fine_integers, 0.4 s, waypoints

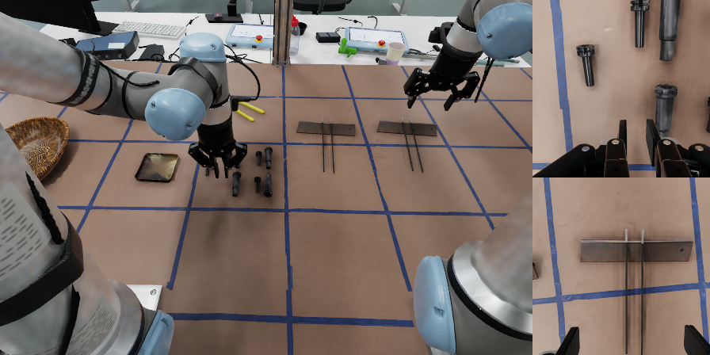R 544 -362 143, 12 -1 -99, -9 -100 0, 89. L 387 157 53, 0 0 -100, 1 -100 0, 21. Camera -90 41 591, 65 1 -76, 2 -100 1
54402,-36228,14327,31318,-1339,1914,8860,38665,15691,5286,-31413,-234,68,2068

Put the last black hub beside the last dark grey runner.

54396,-36237,14316,31319,-1339,1914,8857,43414,20533,5132,-31339,-1058,21,2443
